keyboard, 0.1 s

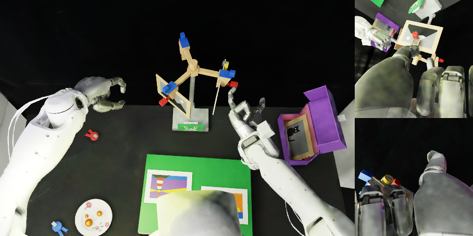R 250 976 582, 39 -28 88, 92 10 -38, 93, tips -62 -45 199, -60 -152 199, -22 -77 99, -1 -79 92, 17 -86 81. L -182 891 521, 51 84 15, -6 -14 99, 27, tips -45 80 195, -44 115 196, -20 76 100, 0 78 94, 19 84 83. Camera 1232, 0 90 45, 100 1 0

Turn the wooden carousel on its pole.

R> d2 r1 w6 q1 l1 z2
